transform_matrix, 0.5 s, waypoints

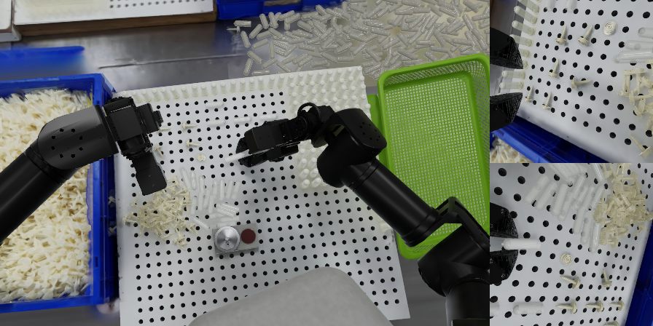R 431 7 27, 0 60 -80, 97 21 16, 13. L 504 217 116, 33 8 -94, -26 97 0, 29. Camera 188 20 998, 22 -2 -97, -9 -100 0
right matrix: -0.260 0.965 -0.002 0.431 0.772 0.209 0.600 0.007 0.580 0.155 -0.800 0.027; gripper: 0.013
left matrix: -0.907 -0.257 0.334 0.504 -0.243 0.967 0.084 0.217 -0.344 -0.005 -0.939 0.116; gripper: 0.029

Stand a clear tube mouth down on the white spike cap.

right matrix: -0.587 0.806 0.072 0.431 0.710 0.470 0.525 0.019 0.389 0.359 -0.848 0.040; gripper: 0.000
left matrix: -0.907 -0.257 0.334 0.504 -0.243 0.966 0.084 0.216 -0.344 -0.005 -0.939 0.116; gripper: 0.030
